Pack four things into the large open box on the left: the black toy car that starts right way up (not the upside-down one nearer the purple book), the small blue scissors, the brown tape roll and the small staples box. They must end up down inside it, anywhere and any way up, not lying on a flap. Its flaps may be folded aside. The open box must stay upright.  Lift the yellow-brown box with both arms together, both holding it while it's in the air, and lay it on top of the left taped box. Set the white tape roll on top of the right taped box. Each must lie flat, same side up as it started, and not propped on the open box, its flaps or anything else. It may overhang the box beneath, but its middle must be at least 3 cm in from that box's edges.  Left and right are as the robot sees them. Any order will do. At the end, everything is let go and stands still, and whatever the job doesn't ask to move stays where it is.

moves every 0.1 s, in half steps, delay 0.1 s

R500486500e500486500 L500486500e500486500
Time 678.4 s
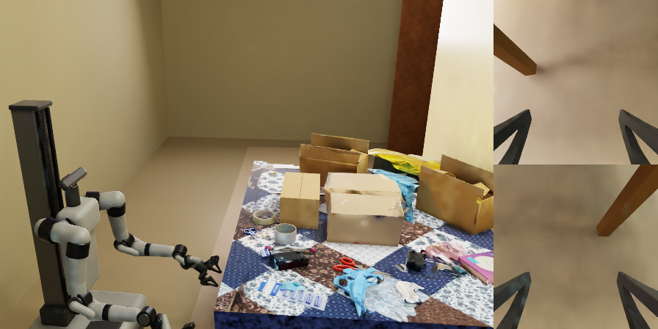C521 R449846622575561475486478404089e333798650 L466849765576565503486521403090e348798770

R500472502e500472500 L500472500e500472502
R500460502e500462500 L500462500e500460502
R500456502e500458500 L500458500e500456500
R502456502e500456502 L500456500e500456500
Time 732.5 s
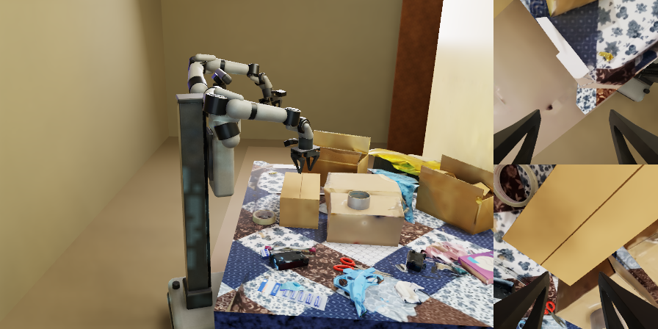C521 R556674683501600500583500556050e470602665 L536658853524594476429500430070e440592842

R434510380500524502500
R432512379500524502500
R431512381500522502500
R429514383501522502500
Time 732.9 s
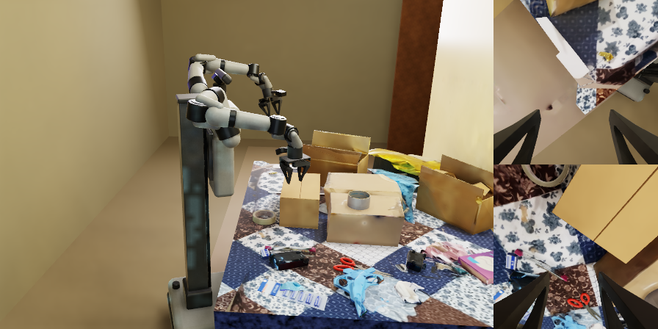C521 R543676660501600499590499543050e457607665 L536658853524594476429500430070e440592842

R431514383500524502500
R431514383500524502500
R432514386501522502500e494488507
R434524386500524502500e510482502
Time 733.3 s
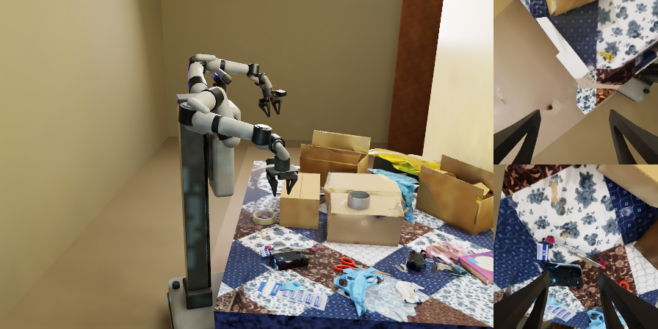C521 R530679637500600500596500529050e452609667 L536658853524594476429500430070e440592842

R435534389499526504500
R450568421499518504500
R464602447499508504500
R488596481
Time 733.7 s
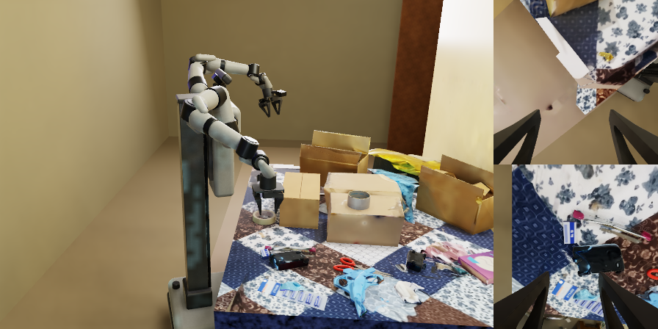C521 R519693619501600501599499515050e457606666 L536658853524594476429500430070e440592842

R501572488
R506538500
R502510499e527488499
R499498496e510492500
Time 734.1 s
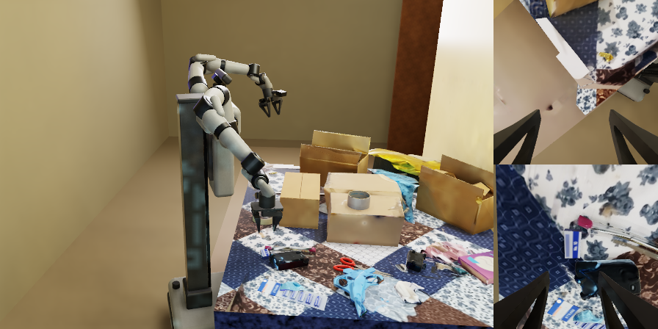C521 R520702619500600500598500518050e467605664 L536658853524594476429500430070e440592842

R491504496
R490504498
R495500497
R499498496
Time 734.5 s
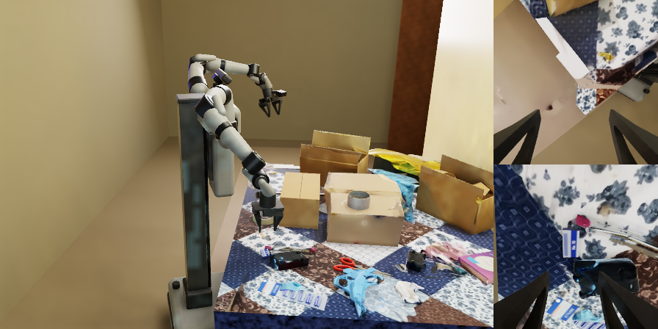C521 R520702619500600500598500517050e468604664 L536658853524594476429500430070e440592842

hold
hold
hold
hold
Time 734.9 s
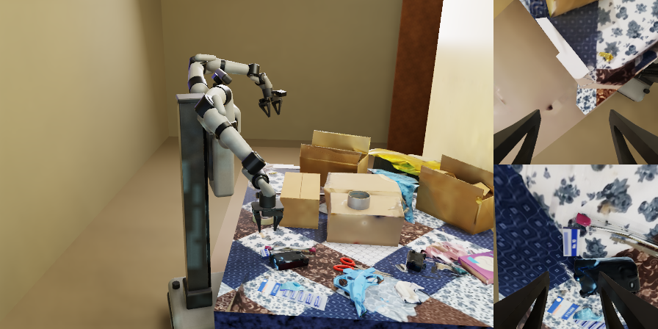C521 R520702618500600500599500517050e470604664 L536658853524594476429500430070e440592842

R496528499
R494556499502502500500
R489574501
R501572502
R497562503
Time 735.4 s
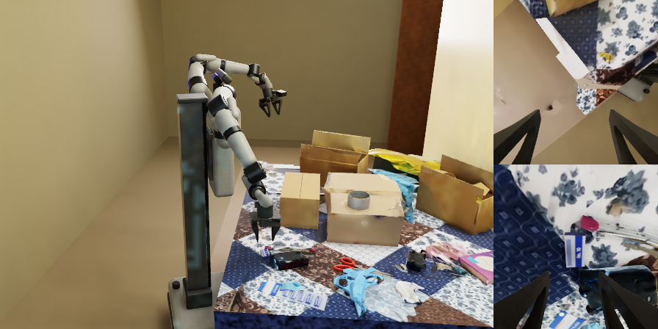C521 R518715617501600500599499515050e482605664 L537658853524594476429500430070e440592842

R493548502
R494540500
R494540500e531520493
R495524503500500500460e512512493
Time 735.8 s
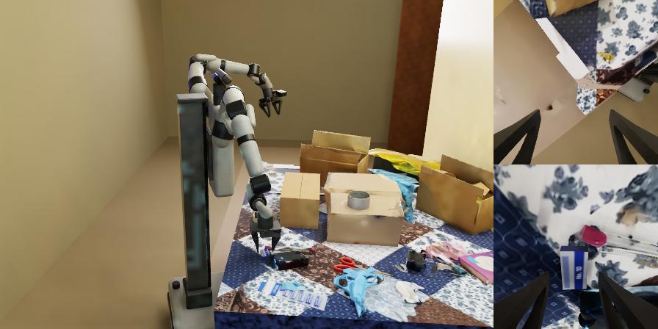C521 R519723617500600500599500515050e494608663 L537658853524594476429500430070e440592842

R485510502501502502460
R476502498501502504463
R490500499500500502474
R492500500500500502474
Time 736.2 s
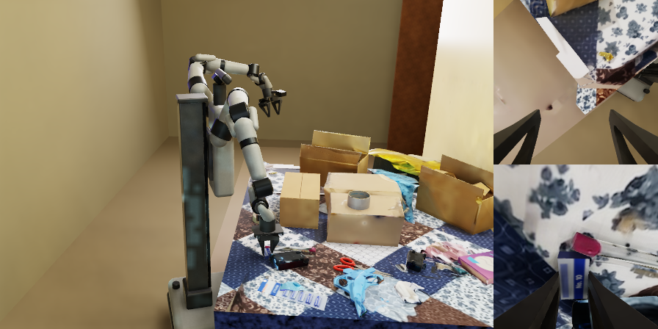C521 R520725618501600500599499516026e495609663 L536658853524594476429500430070e440592842

R492500500500500502474
R496466501
R498434501
R503394495
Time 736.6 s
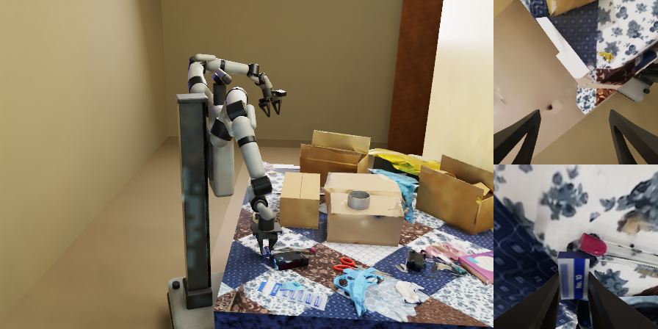C521 R517720619498600500599502516026e488607663 L536658853524594476429500430070e440592842

R505376495
R515390498500502492490
R505414497e437482513
R496456499e477486509
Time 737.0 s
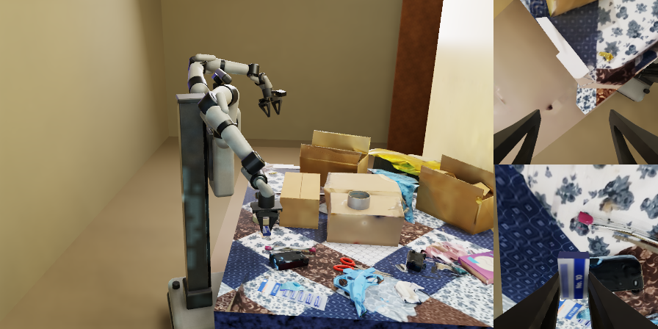C521 R518698618501600500599499515026e470601665 L536658853524594476429500430070e440592842

R494486499
R487504501
hold
hold
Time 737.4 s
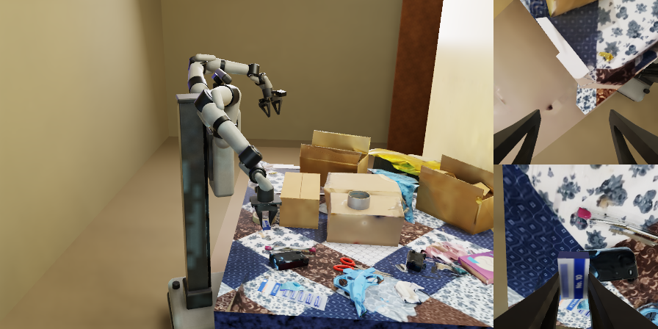C521 R518696617501600500599499514026e466599666 L536658853524594476429500430070e440592842

R500466502
R500432502500496502490
R525414531500494498490
R542420564501492496490
R558446595501484496490
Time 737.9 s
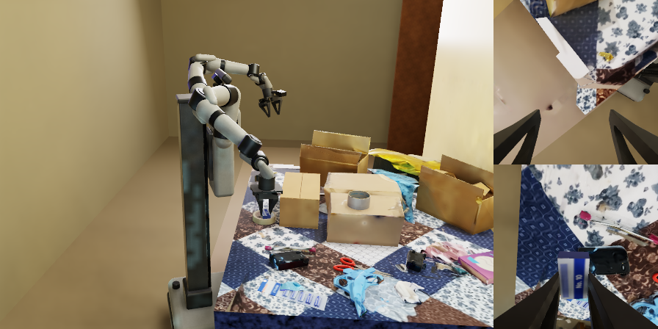C521 R522682627498600500598502521026e459598669 L536658853524594476429500430070e440592842

R563466602499480496490
R565480609500480498490
R570478608500482498490
R570480608500482498490
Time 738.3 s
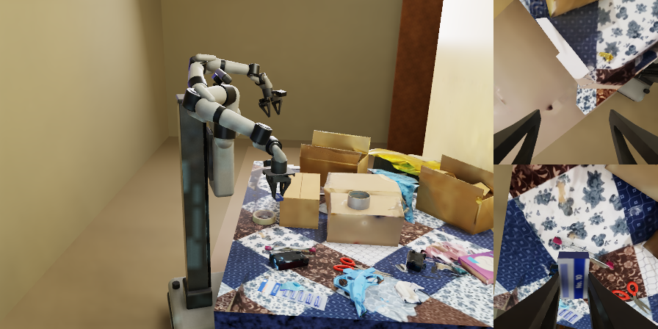C521 R532679645498600500595502532026e456598669 L536658853524594476429500430070e440592842

R569482612500480498490
R571482613500480498490
R571482613500480498490
R570482615500480498490
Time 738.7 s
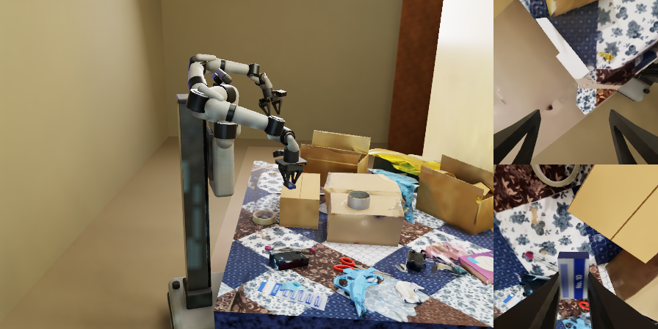C521 R546677667498600499590502544026e462598667 L536658853524594476429500430070e440592842

R570482617500478498490
R568482616500478498490
R568484616500480498490
R565484617502480500490
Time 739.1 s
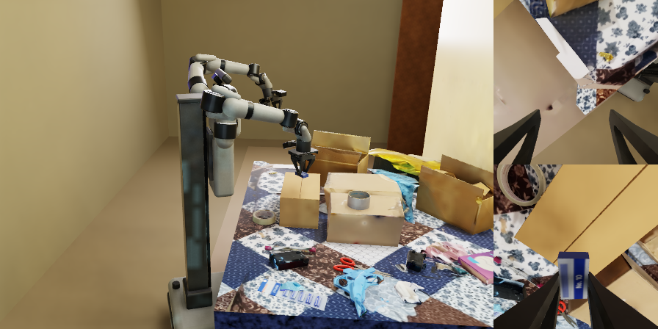C521 R559674689500600499583500556026e477598665 L536658853524594476429500430070e440592842

R565486619502478500490
R563488617500478500490
R564490615500480502490
R563488617501480502490
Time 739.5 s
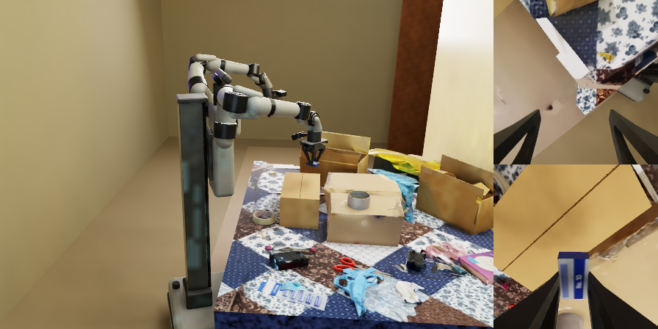C521 R573671712500600499574501567026e497599666 L536658853524594476429500430070e440592842

R562488621501480502490
R560490620502480500490
R560490620502480500490
R561490618500480502490
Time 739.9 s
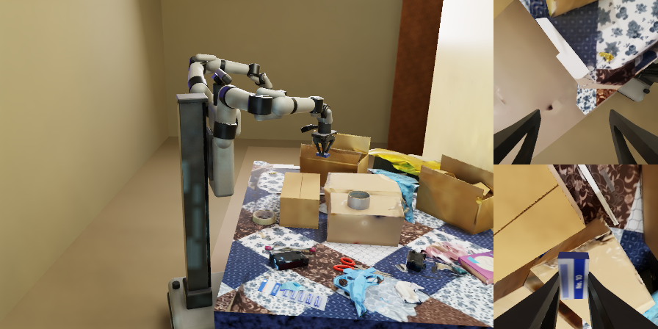C521 R586669735500600500564500577026e518603675 L536658853524594476429500430070e440592842

R563488619500480500490
R560488622500478500490
R558490622500478500490
R558488622502478500490e566514616
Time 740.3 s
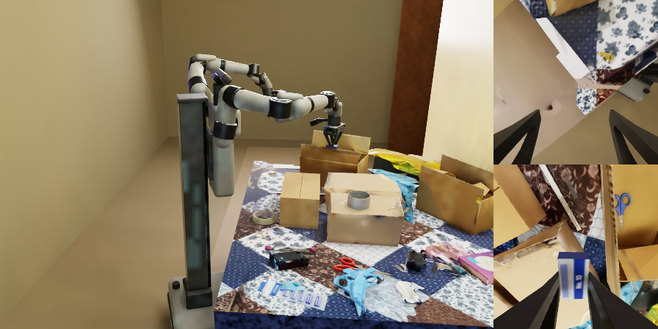C521 R600667757500600499554501584026e536609691 L536658853524594476429500430070e440592842

R556490623501478502490e554508629
R556488623500476500490
R553498627500474498490
R529548592502484500490
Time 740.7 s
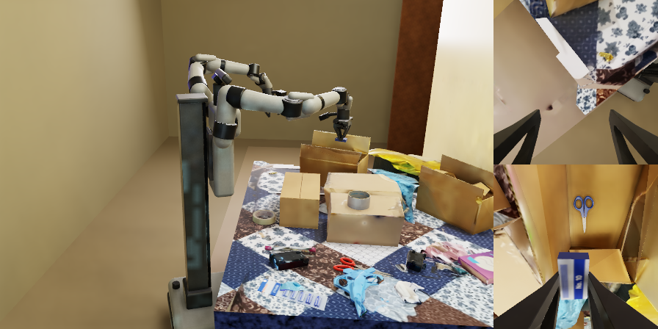C521 R614665778501600499541500591026e546614714 L537658853524594476429500430070e440592842

R506598551501494504490e507528570
R499620518e502528540
R503610503
R500602506
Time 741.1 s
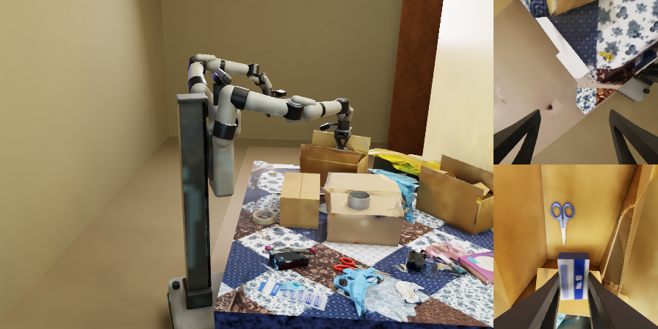C521 R614686785499600499538501592026e549622727 L536658853524594476429500430070e440592842

R500606506
R496610507
R494606509
R494584509
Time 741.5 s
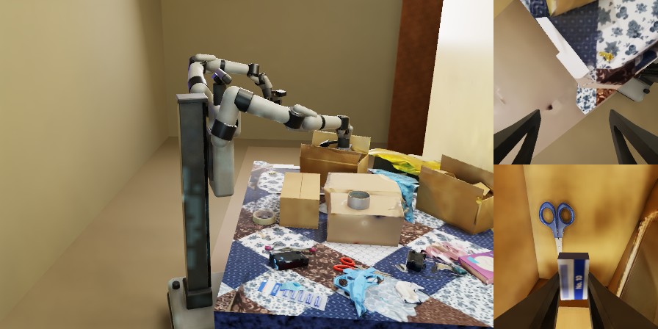C521 R615709784500600497538503592026e550631730 L536658853524594476429500430070e440592842

R495562513
R499544512
R499538512
R498522510502500500516
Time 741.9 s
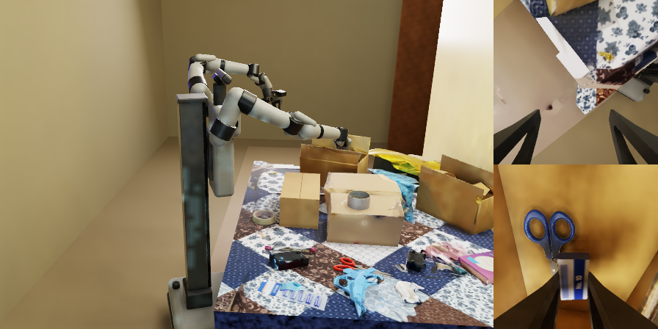C521 R615720784500600498538502592026e549637733 L536658853524594476429500430070e440592842

R498506510502500500516
R502494509502500499514
R502492507
R503494505
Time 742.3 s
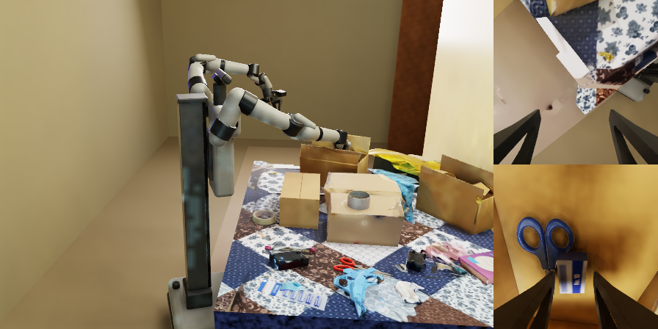C521 R614722785499600498538503592040e549638735 L536658853524594476429500430070e440592842

R502492507
R503494505
R501494504
hold
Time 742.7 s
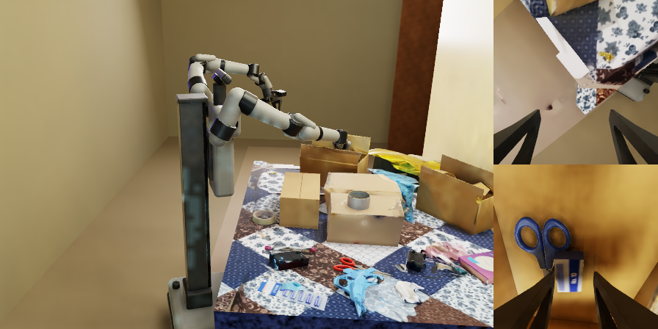C521 R614721785499600499538502592040e549638735 L536658853524594476429500430070e440592842

hold
hold
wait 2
R500464498
R500426498
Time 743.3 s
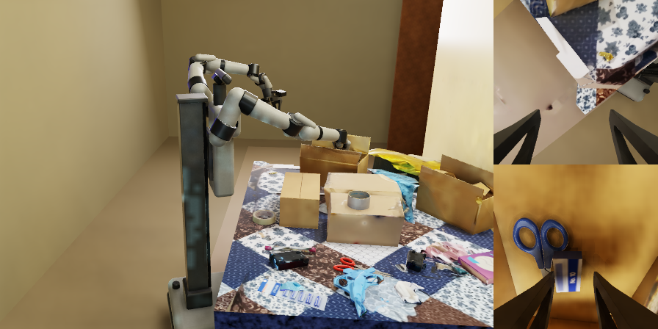C521 R613717787498600500537500593040e549634733 L536658853524594476429500430070e440592842

R507382496
R512364485
R510362484
R507362487
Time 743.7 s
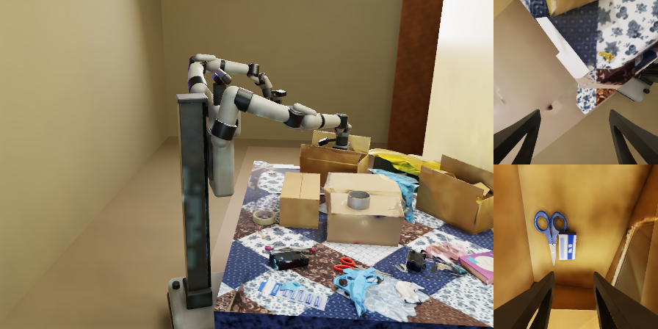C521 R614694787499600500537500593040e549625729 L536658853524594476429500430070e440592842

R501364490
R497362489
R468394455e470418447
R441428425e456412406
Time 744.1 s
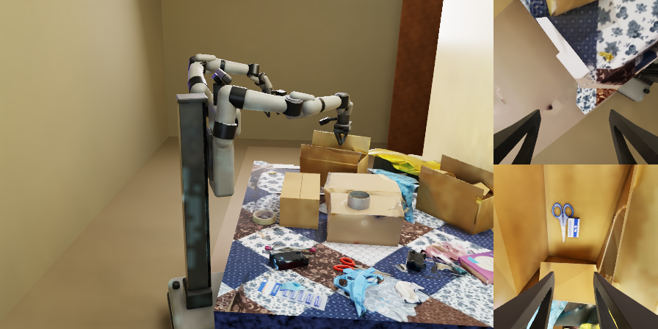C521 R610670785499600500536500593040e545612721 L536658853524594476429500430070e440592842

R430464395499506498500
R428484387500508498500
R420494387500506500500
R418494392500506498500
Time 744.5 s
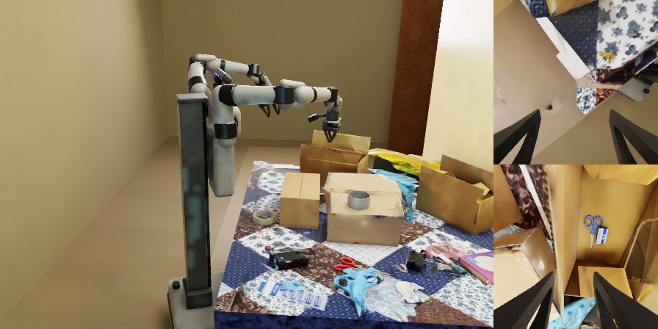C521 R592668765498600499538502593040e533598701 L536658853524594476429500430070e440592842

R419492395501506496500
R419492397500506498500
R417494396
R417494398
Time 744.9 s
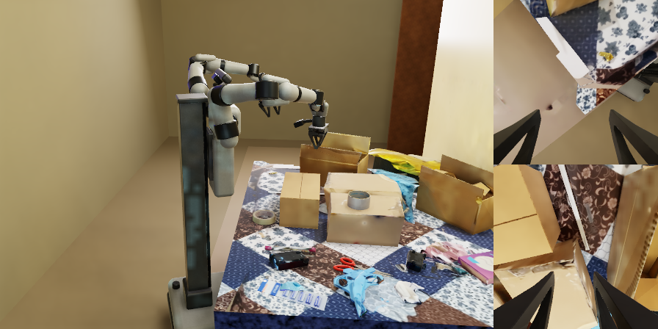C521 R574668745498600499541502591040e514592684 L536658853524594476429500430070e440592842

R417496398501504496500
R418496399501506496500
R416496400
R417496398
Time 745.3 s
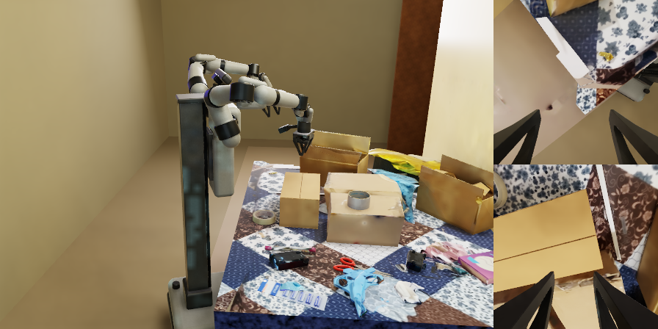C521 R554669722499600500542500591040e487596670 L536658853524594476429500430070e440592842

R413498395499504498500
R413498395
R413498397
R413500397500506498500
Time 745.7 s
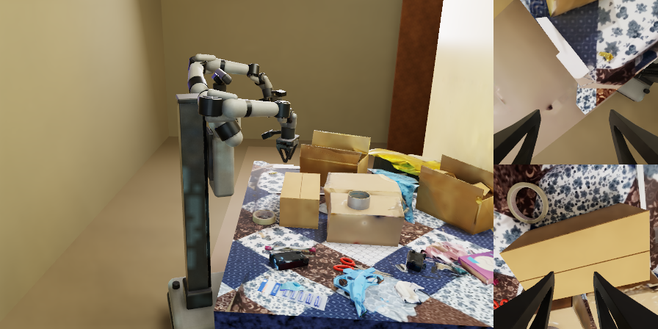C521 R538669704499600500543501590040e463606665 L536658853524594476429500430070e440592842

R412508399500506498500
R412516399
R420546409498506500500e413540544
R429570416500508500500e433522545
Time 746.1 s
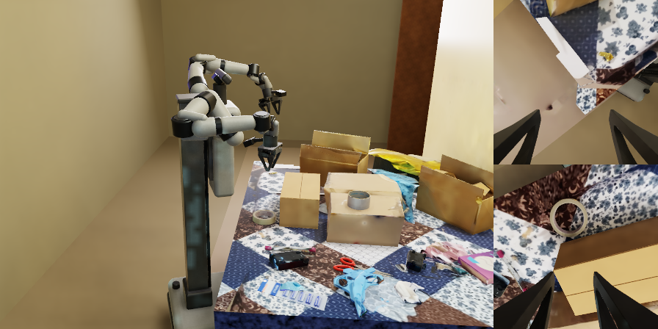C521 R521674685501600500545500589040e442622668 L536658853524594476429500430070e440592842

R449606450
R477624478
R497604495e503534497
R508576492e508516494
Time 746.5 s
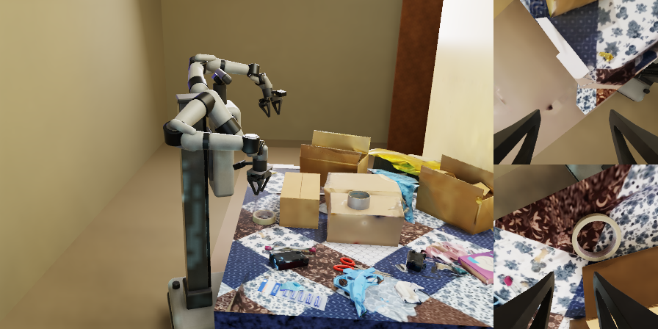C521 R514697680499600502547499588040e435630672 L536658853524594476429500430070e440592842

R502538492
R499512496
R506494493
R503496495
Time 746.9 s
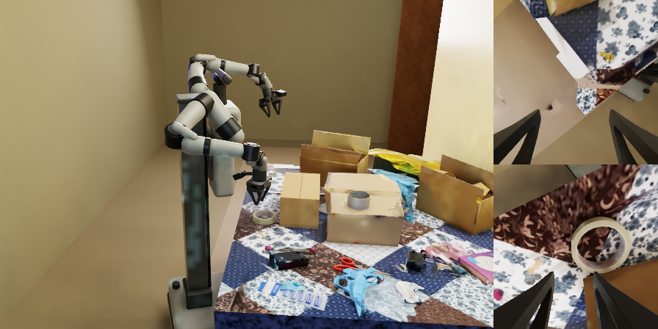C521 R514702679499600501547500588040e436632672 L536658853524594476429500430070e440592842

R503496495
R503496495
R503496495
R501496496
R500498498
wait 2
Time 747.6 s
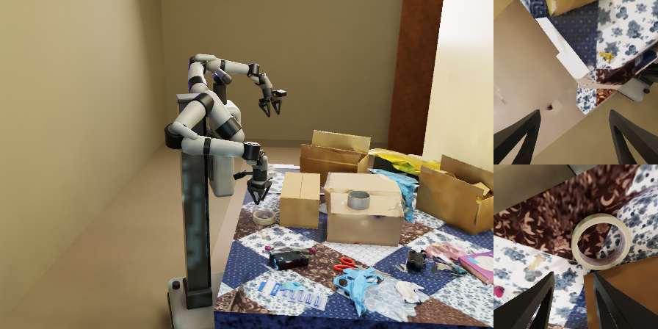C521 R514702679499600501547500588040e437631671 L536658853524594476429500430070e440592842

hold
R500528500
R500556500
R502572500
R509568498499502498500e598340465
R493556496495496505500
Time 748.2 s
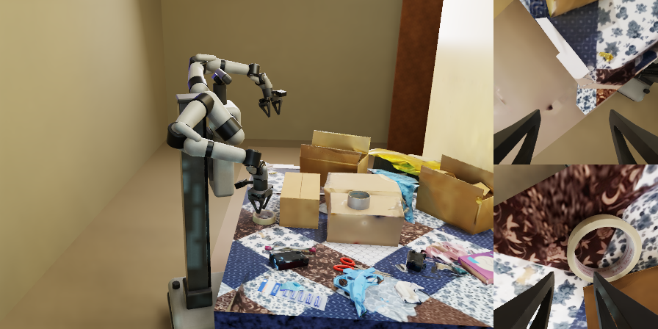C521 R517714678503600500550498587040e443625669 L537658853524594476429500430070e440592842

R482550506498494508500
R487542503
R487540501
R491524502499498504460
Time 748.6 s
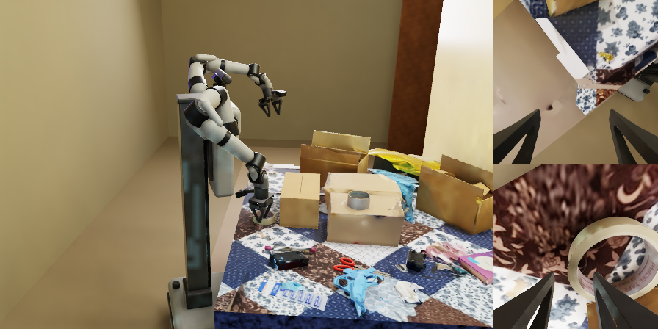C521 R516723678502600500548500588040e459608665 L536658853524594476429500430070e440592842

R490510500499498504460
R494502499500500502474
R496500499500500500490
R496500499500500500490
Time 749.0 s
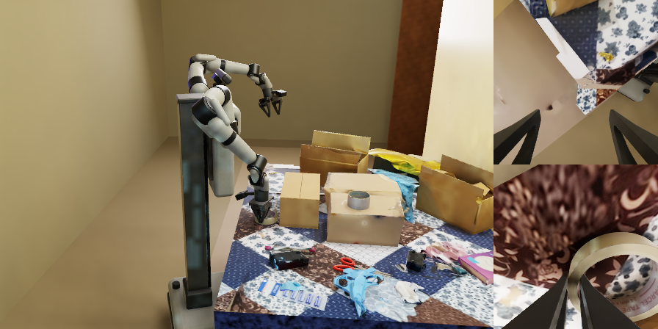C521 R516724678501600499546501589011e464606665 L536658853524594476429500430070e440592842

R496500499500500500490
R496468499
R496436501
R507402498e416494532
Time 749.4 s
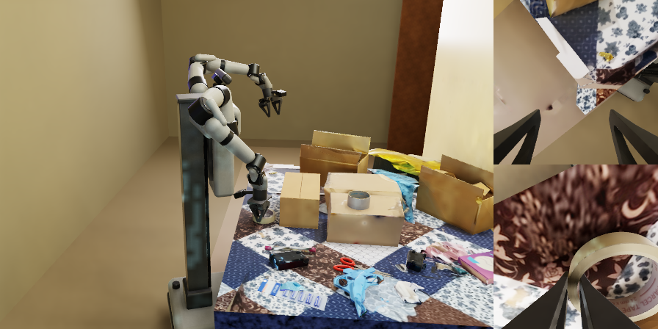C521 R514718679499600499546501589011e458606667 L536658853524594476429500430070e440592842

R505386497e429482538
R486406499
R482430499501504504490
R490462498
